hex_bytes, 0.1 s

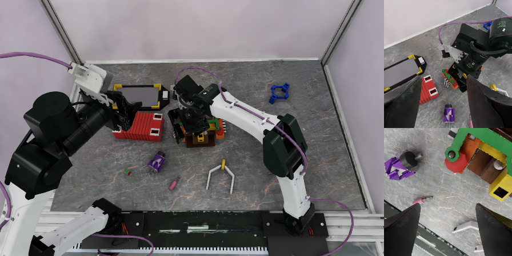R -46 837 456, -41 91 11, 82 31 48, 70. L -171 517 386, 50 16 85, 86 0 -51, 55. Camera 956, -3 86 50, 100 3 0

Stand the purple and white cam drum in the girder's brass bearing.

7B076387778F84E9662CD800804800800800800554
